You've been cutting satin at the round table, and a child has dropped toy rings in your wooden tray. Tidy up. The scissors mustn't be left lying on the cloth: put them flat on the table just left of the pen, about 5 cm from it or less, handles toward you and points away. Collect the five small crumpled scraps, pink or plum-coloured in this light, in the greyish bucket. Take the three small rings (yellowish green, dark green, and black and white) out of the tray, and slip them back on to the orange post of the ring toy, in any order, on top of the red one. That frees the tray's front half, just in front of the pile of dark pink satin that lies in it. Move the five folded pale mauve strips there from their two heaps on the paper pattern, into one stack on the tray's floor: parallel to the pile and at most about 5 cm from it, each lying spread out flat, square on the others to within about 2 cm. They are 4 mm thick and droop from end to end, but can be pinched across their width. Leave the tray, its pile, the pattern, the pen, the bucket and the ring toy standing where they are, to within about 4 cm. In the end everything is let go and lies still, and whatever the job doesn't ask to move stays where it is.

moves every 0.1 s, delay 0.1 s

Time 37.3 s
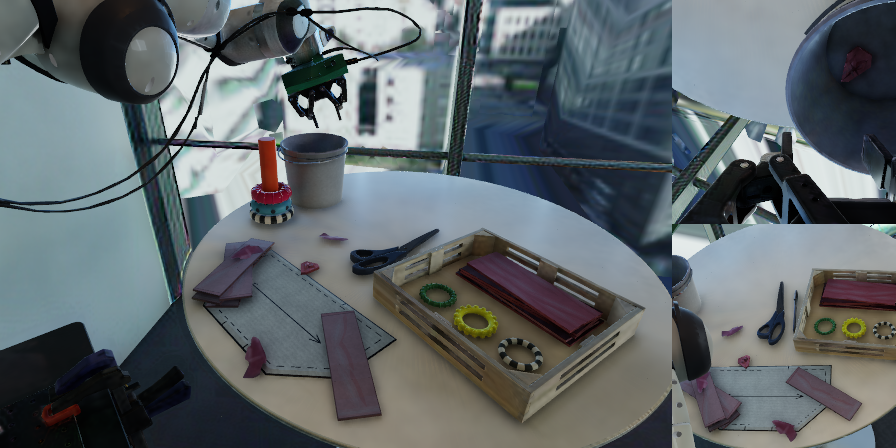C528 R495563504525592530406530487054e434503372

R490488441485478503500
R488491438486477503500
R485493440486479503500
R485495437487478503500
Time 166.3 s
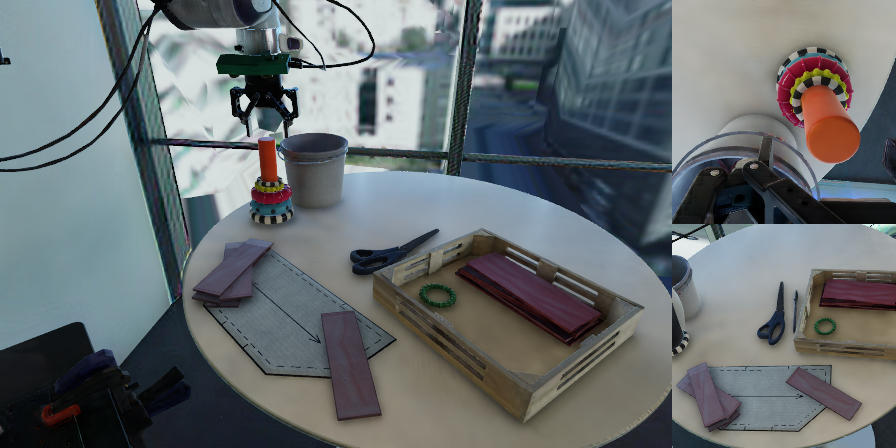C528 R463563475501600500401501510080e426476362

R521473473499495501500
R525487467499495501500
R525496463499494501500
R526499459499493501500
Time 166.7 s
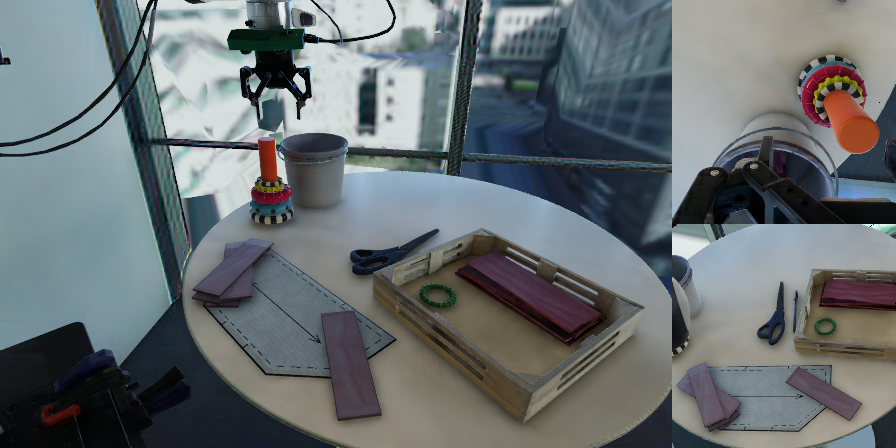C528 R472557469501600500400501508080e427472357

R518499468500494501500
R519500469501494500500
R520503469501494500500
R524505466501493500500
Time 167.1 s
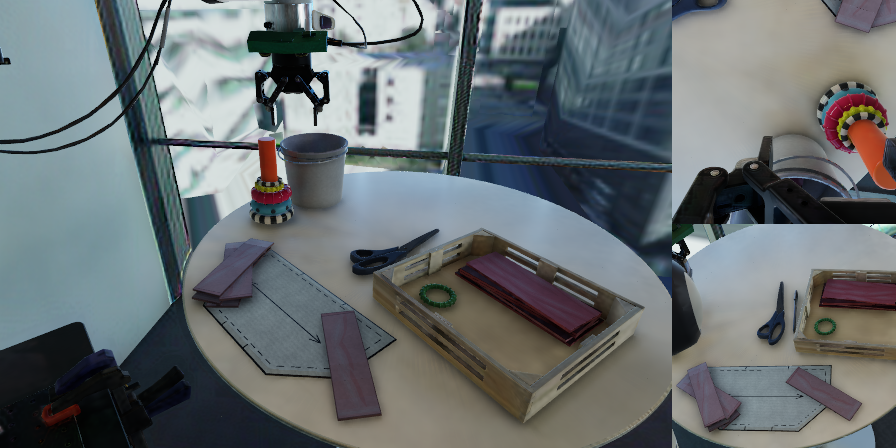C528 R481558460500600498400500504080e430469353

R518504472502495500500
R520505471502495500500
R521507470502494499500
R525508467502493499500
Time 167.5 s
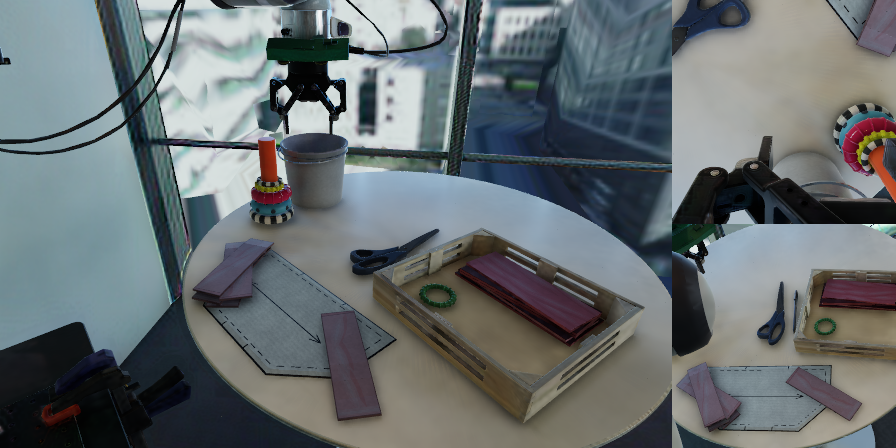C528 R489560452499600498400499500080e433467350

R519506473502494499500
R521507472502495499500
R522508471502495499500
R526510467502494499500
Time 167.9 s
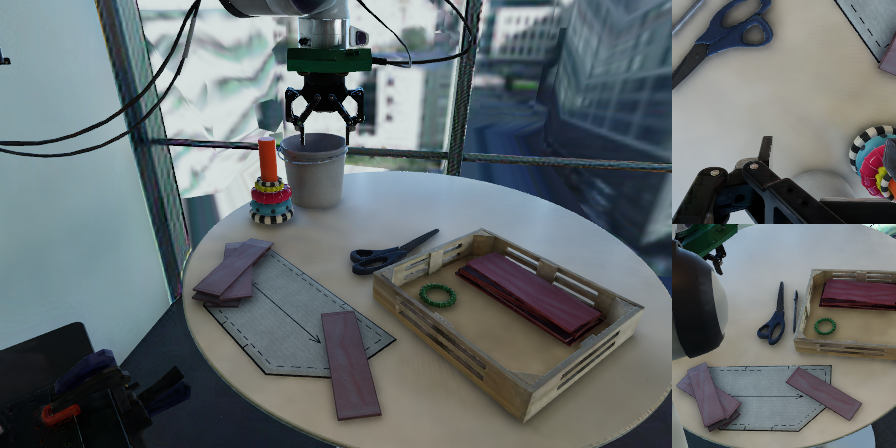C528 R496564445499600498400499497080e435467347

R520507473502495499500
R522508472502495499500
R523509471502494498500
R526511468502493498500
